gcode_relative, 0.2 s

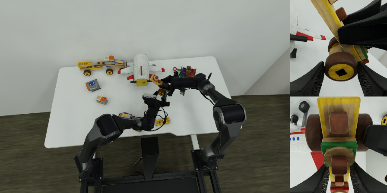R 390 -109 203, 36 78 -52, -92 38 -8, 31. L 354 -103 156, 87 -46 -15, -38 -84 38, 51. Camera -145 19 1007, 50 -3 -87, -7 -100 -1

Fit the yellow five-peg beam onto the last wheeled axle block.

T1 G91 G1 X3.8 Y-2.8 Z3.7 A-0.1 B-0.7 C-0.4 S0.0
T2 G91 G1 X0.3 Y0.8 Z-1.8 A0.1 B0.2 C0.1 S15.6
